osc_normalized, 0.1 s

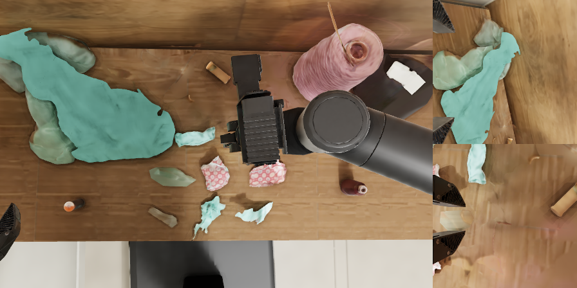R 358 -92 55, 1 -1 -100, 9 -100 1, 35. L 270 341 208, 79 -20 -58, -26 -96 -4, 108. Camera 306 -3 708, 7 -4 -100, -1 -100 4

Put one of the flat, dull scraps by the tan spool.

[0.003, -0.005, 0.000, 0.000, 0.000, 0.000, 1.00, 0.000, 0.000, 0.000, 0.000, 0.000, 0.000, -1.00]
